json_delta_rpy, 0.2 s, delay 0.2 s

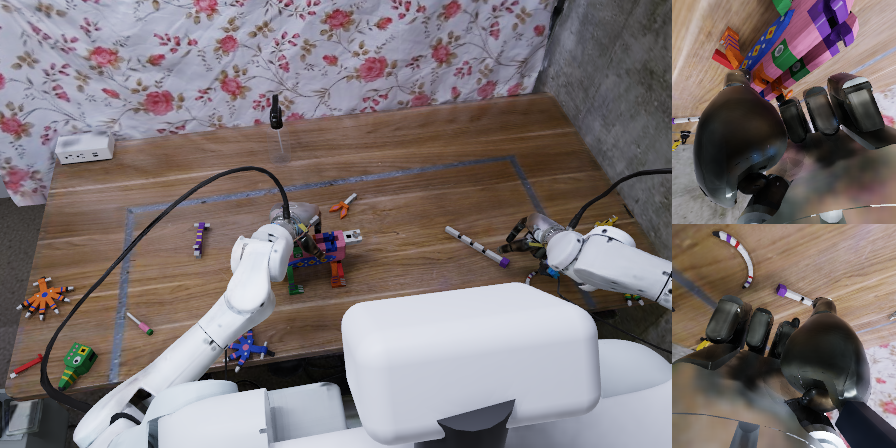R 456 -352 107, 31 47 -83, -61 77 21, 33, tips 0 -150 239, 1 -194 240, 9 -149 145, 31 -152 139, 49 -153 126. L 512 55 117, 1 -26 -97, 100 5 0, 42, tips -35 146 228, -35 201 226, -17 158 128, 3 162 122, 21 171 111. Camera -174 120 1060, 61 -9 -78, -15 -99 0

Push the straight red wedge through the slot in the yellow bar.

{"right": {"position": {"x": -1.9, "y": -12.8, "z": 1.2}, "rotation": {"roll": -2.6, "pitch": -1.2, "yaw": 0.9}, "grip": 0.33}, "left": {"grip": 0.00}}
